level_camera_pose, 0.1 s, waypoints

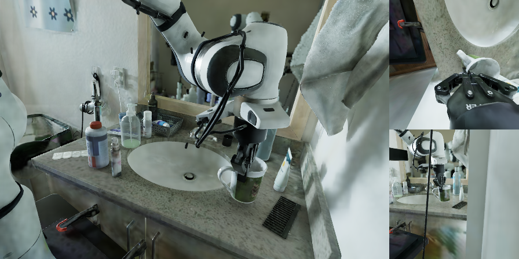R 153 298 427, 7 100 3, 57 -6 82, 5. Camera 409, 4 39 92, 100 -10 0
R538574357507600503557494582005

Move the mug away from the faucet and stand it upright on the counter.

R537578356507600504556493582000
